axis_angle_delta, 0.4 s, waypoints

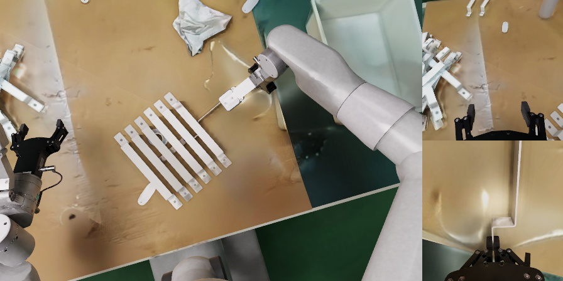R 465 -305 30, 1 -1 -100, 91 42 1, 2. L 458 231 203, 80 -11 -60, -13 -99 0, 71. Camera 300 -80 874, 5 -6 -100, -27 -96 4

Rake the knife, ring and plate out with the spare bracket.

right position: -2.7 5.6 -0.2; rotation: 0.73 -0.12 0.67 0.2; gripper: 0.0
